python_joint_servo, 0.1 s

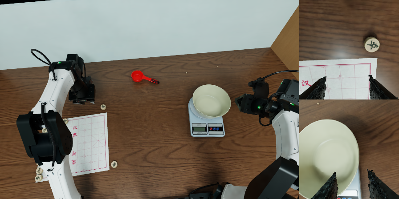R joints -35 84 62 -35 -29 -15, 338 -399 178, 67 12 -74, -13 -95 -27, 32. L joints -2 128 115 -72 1 -1, 452 236 103, 6 -1 -100, 0 -100 1, 39. Camera 23 -15 813, 50 -3 -87, -10 -99 -2
right.servo_j([-0.615, 1.474, 1.081, -0.618, -0.514, -0.261])
right.gripper.move(0.032)
left.servo_j([-0.032, 2.239, 1.999, -1.264, 0.017, -0.019])
left.gripper.move(0.039)

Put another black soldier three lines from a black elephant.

left.servo_j([-0.088, 2.323, 2.119, -1.324, 0.006, -0.094])
